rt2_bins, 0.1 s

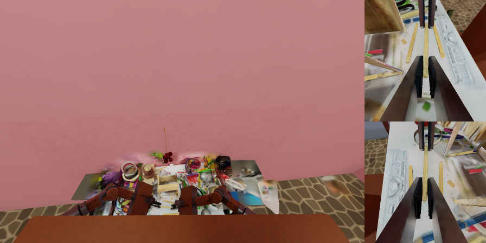R 265 43 35, 5 70 -71, 100 -7 0, 7. L 275 134 34, -6 -71 -70, -100 8 -1, 7. Base. Camera 55 1 871, 75 -1 -66, -1 -100 1

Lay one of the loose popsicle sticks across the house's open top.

0 130 126 133 127 128 133 247 128 126 132 127 128 133 248 128 128 128
